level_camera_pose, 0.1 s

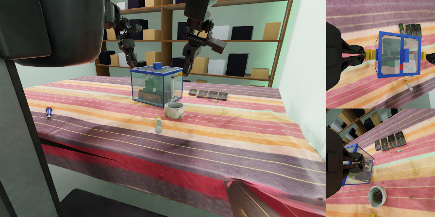R 113 162 834, -10 88 46, -53 34 -78, 0. L -175 156 1029, 27 94 -19, -56 0 -83, 0. Camera 321, 0 38 93, 100 0 0
R528540459490588546447534422000 L456539507527594481444500417000

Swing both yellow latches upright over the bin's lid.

R527538459490588546447534422000 L458536506528594481443500418000
